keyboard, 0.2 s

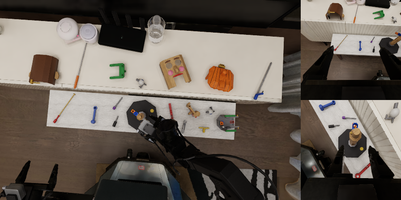R -16 777 -56, -57 72 40, 57 -1 82, 46. L -385 668 -196, 5 45 89, 100 -5 -4, 97. Camera 870, -1 100 5, 100 1 0

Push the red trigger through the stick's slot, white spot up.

R> f1 w1 x1
